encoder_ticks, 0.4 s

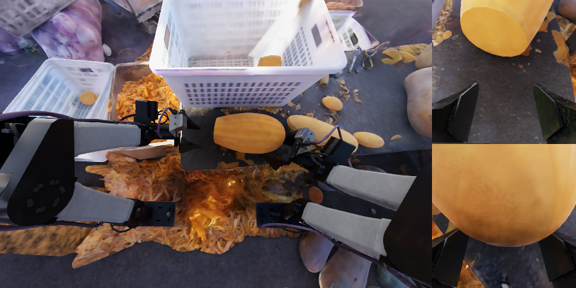R joints -30 86 14 16 -78 -52, 245 -204 49, 58 80 -18, 80 -60 -6, 87. L joints -5 101 36 8 72 55, 280 72 49, 8 -96 -25, -100 -9 2, 75. Camera 74 1 564, 32 0 -95, 1 -100 0
1712,3026,2204,2229,1161,1452,87,1992,3203,2458,2139,2873,2677,75

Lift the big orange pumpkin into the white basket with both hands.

1691,3116,2200,2275,1180,1391,86,1919,3306,2419,2515,2877,2441,74
